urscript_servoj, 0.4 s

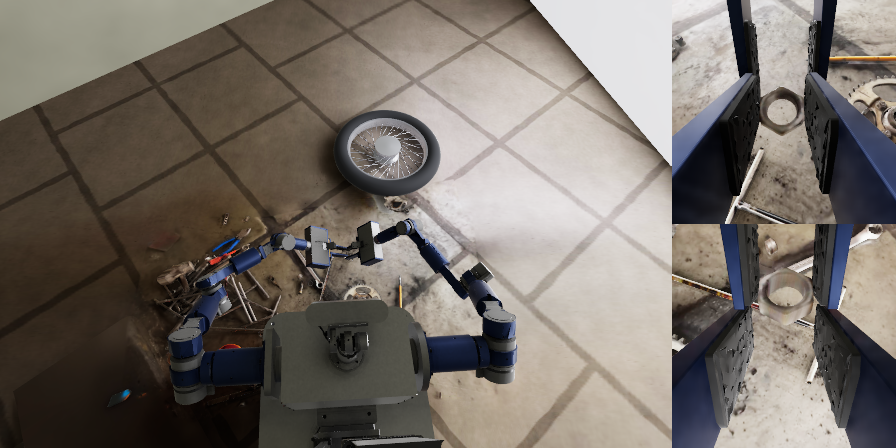R joints -51 78 49 -59 65 67 -74, 485 -58 221, 7 60 -80, 99 2 10, 31. L joints -129 -85 160 -61 -84 36 66, 483 -35 240, 8 -80 -60, -99 -2 -10, 22. Camera -140 31 1600, 49 -3 -87, -6 -100 0
servoj([-0.8890, 1.3680, 0.8516, -1.0331, 1.1428, 1.1675, -1.2943]) # right
rq_move(164) # right
servoj([-2.2500, -1.4922, 2.7993, -1.0654, -1.4579, 0.6207, 1.1461]) # left
rq_move(189) # left

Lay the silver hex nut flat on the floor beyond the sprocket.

servoj([-0.8864, 1.3765, 0.8491, -1.0336, 1.1349, 1.1668, -1.2856]) # right
rq_move(255) # right
servoj([-2.2492, -1.4909, 2.8000, -1.0704, -1.4565, 0.6170, 1.1444]) # left
rq_move(255) # left
